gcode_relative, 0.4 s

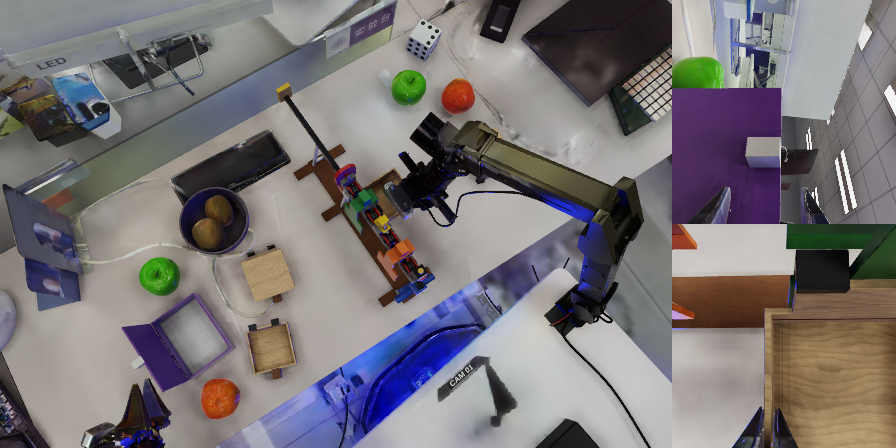R 387 -141 79, 1 50 -87, 99 -10 -5, 3. L 430 474 134, 85 -53 5, 1 11 99, 39. Camera 277 158 1062, 17 -16 -97, -63 -77 1

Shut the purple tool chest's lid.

T1 G91 G1 X-0.3 Y0.0 Z-0.1 A0.0 B0.0 C0.0 S0.0
T2 G91 G1 X0.0 Y0.0 Z0.0 A0.0 B0.0 C0.0 S39.1
